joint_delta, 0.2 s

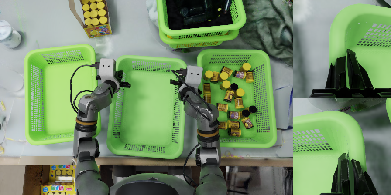R joints -34 -12 -2 -4 60 63 -42, 384 -111 82, 73 11 -68, -7 -97 -23, 3. L joints -42 27 -4 7 -62 66 28, 403 113 80, 70 -23 -68, -10 -97 22, 3. Camera 144 5 875, 20 1 -98, 0 -100 -1

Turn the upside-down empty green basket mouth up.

R504502506509490493498497 L500497496505507492500497
